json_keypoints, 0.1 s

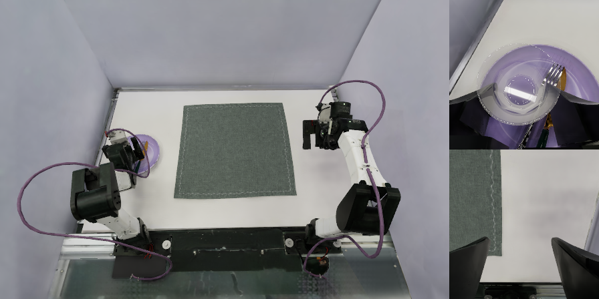R 329 -344 160, 49 1 -87, 2 -100 0, 91. L 371 420 49, 86 31 -40, 34 -94 0, 77. Camera -161 15 957, 51 -1 -86, -1 -100 0
{"right": {"points": [270.6, -345.0, 265.3, 327.8, -288.5, 160.3, 330.3, -399.4, 160.6]}, "left": {"points": [267.8, 382.3, 96.4, 388.0, 374.7, 49.1, 354.7, 465.4, 48.7]}}

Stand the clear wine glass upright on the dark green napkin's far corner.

{"right": {"points": [270.6, -345.1, 265.3, 327.9, -288.5, 160.5, 330.5, -399.4, 160.8]}, "left": {"points": [267.4, 381.6, 98.7, 386.3, 377.4, 51.4, 355.5, 461.3, 51.0]}}
